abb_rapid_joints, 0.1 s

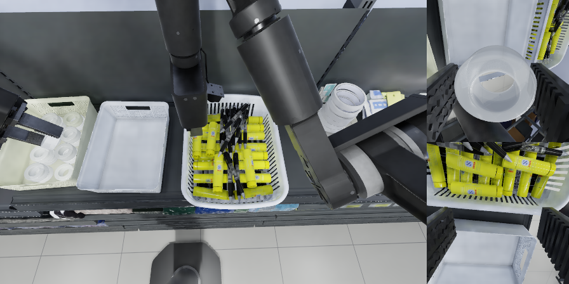R joints -39 90 60 -87 32 133 126, 483 -151 212, -6 -3 -100, -99 -11 7, 60. L joints -121 -73 136 -117 -60 87 -70, 455 142 195, -3 -64 -77, 8 -77 63, 48. Camera 256 -177 554, 45 -3 -89, -3 -100 2
T_ROB_R: MoveAbsJ [-39.3,89.8,59.6,-86.8,32.1,133.0,125.5], vmax, fine, tool0;
T_ROB_R: g_MoveTo 60.2;
T_ROB_L: MoveAbsJ [-120.8,-73.0,135.6,-116.7,-59.5,87.1,-69.7], vmax, fine, tool0;
T_ROB_L: g_MoveTo 48.4;

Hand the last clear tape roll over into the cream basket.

T_ROB_R: MoveAbsJ [-39.8,85.0,58.2,-93.0,32.7,135.5,124.2], vmax, fine, tool0;
T_ROB_L: MoveAbsJ [-130.1,-69.2,147.9,-116.5,-57.1,94.7,-78.5], vmax, fine, tool0;
T_ROB_L: g_MoveTo 36.7;
